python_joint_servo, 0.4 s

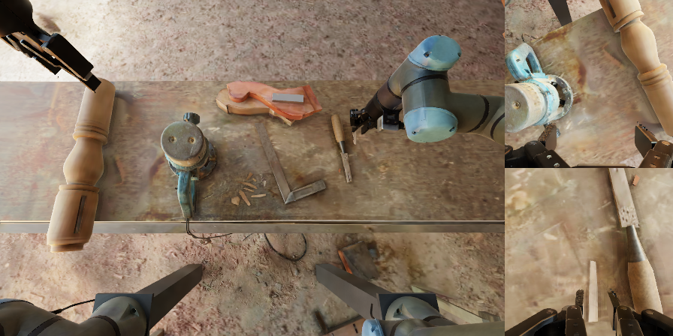R joints 84 -66 106 -131 -91 2, 582 -326 39, 0 0 -100, 13 99 0, 28. L joints 71 -87 84 -87 -90 7, 529 363 348, -1 0 -100, 42 91 0, 84. Camera 258 32 669, 28 0 -96, 0 -100 0
right.servo_j([1.469, -1.149, 1.851, -2.281, -1.581, 0.041])
right.gripper.move(0.028)
left.servo_j([1.244, -1.515, 1.457, -1.516, -1.579, 0.122])
left.gripper.move(0.084)

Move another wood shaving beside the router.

right.servo_j([1.467, -1.113, 1.870, -2.334, -1.581, 0.040])
